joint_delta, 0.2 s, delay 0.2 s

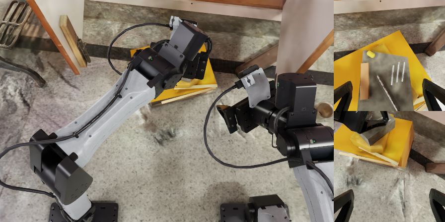R joints 6 56 60 -49 -19 -18, 269 -166 251, 62 40 -67, 53 -85 -1, 97. L joints -41 105 102 -48 -18 -22, 398 -29 243, 66 -16 -74, -23 -97 1, 98. Camera -5 2 872, 36 1 -93, 1 -100 -1

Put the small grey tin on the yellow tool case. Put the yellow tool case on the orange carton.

R500500500500500500501 L481498650302497479501
